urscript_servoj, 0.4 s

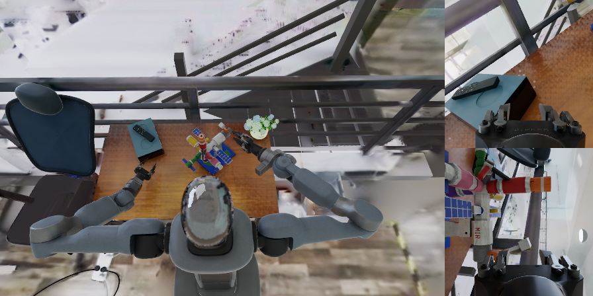R joints -17 12 -30 123 -18 1 -1, 503 -106 285, 70 69 -21, 14 15 98, 49. L joints 41 -2 38 -111 -43 -12 -22, 475 347 68, 88 -24 -42, -43 -78 -46, 49. Camera -157 -35 1370, 48 -1 -88, -2 -100 0
servoj([-0.2993, 0.2013, -0.5296, 2.1542, -0.3122, 0.0219, -0.0142]) # right
rq_move(133) # right
servoj([0.7144, -0.0278, 0.6635, -1.9379, -0.7531, -0.2040, -0.3841]) # left
rq_move(134) # left

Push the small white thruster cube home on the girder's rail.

halt
